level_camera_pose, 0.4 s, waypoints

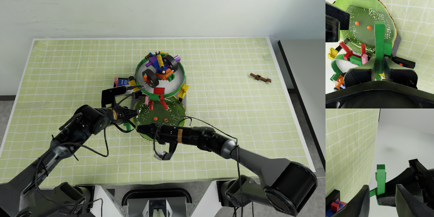R -52 657 209, -94 27 21, -31 -94 -16, 28. L -110 661 270, 28 87 41, -95 32 -5, 11. Camera 868, 3 91 41, 100 -3 0
R487664302406527521469406484028 L473665317528587541405532495011

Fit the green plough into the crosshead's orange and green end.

R476668304406528521468406485028 L473665317528587541406532495000
